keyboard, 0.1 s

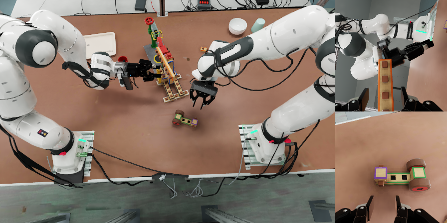R 157 933 429, -22 84 -50, -93 -3 36, 40. L -50 809 568, 99 -9 -14, 6 98 -17, 58. Camera 1030, -1 92 39, 100 1 0

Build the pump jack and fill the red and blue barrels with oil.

R> d1 f2 s2 q1 x1 L> a1 x1
